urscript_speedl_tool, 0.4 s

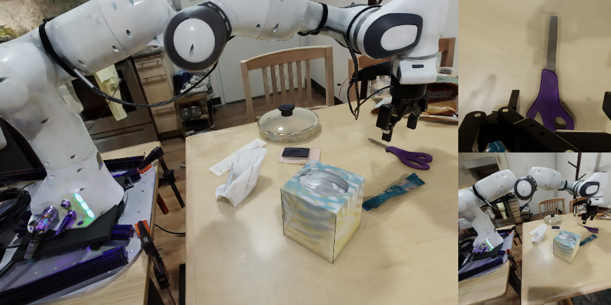R 384 427 646, 0 100 0, 90 0 44, 88. Camera 478, -9 53 84, 99 17 0

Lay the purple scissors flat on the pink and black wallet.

speedl(in_tool([-0.004, -0.001, -0.001, -0.01, 0.00, -0.01]), a=5)
rq_move(0)
